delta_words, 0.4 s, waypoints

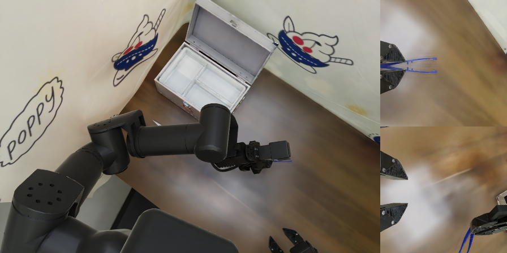R 258 972 -117, -25 85 47, 86 -2 50, 39. L 239 1017 107, 56 83 4, 8 0 -100, 14. Camera 1085, 0 98 20, 100 0 0

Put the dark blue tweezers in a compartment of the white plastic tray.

R open 1 L left 89 up 93 away 82 cw 18 tipright 2 close 14
